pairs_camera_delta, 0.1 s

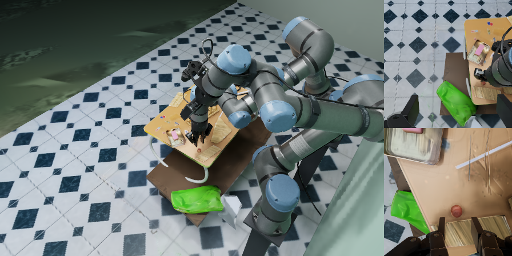R 33 69 1322, 0 68 73, 84 -40 37, 32. L -1 -59 959, -37 38 85, 63 -57 53, 88. Camera 1073, 0 -69 -73

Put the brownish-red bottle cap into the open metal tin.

R: position x=+6 y=+2 z=-5 rotation rx=-0.1 ry=-0.7 rz=-0.3
